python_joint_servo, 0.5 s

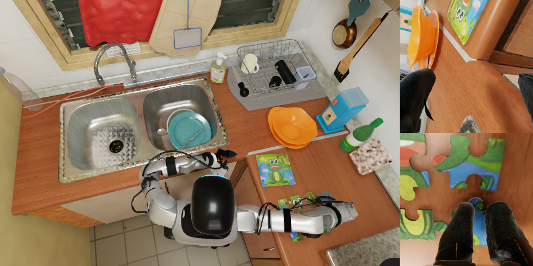R joints -24 -113 86 39 63 3 62, 52 -477 20, 1 1 -100, 31 -95 -1, 12. L joints -53 34 -63 -17 9 11 -27, 256 -99 68, 22 -87 -44, -47 30 -83, 70. Camera -118 26 1010, 47 2 -88, 7 -100 2
right.servo_j([-0.422, -1.976, 1.508, 0.674, 1.100, 0.057, 1.080])
right.gripper.move(0.012)
left.servo_j([-0.930, 0.585, -1.097, -0.299, 0.153, 0.197, -0.474])
left.gripper.move(0.070)

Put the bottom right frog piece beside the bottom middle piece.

right.servo_j([-0.417, -1.960, 1.517, 0.676, 1.107, 0.057, 1.058])
right.gripper.move(0.025)
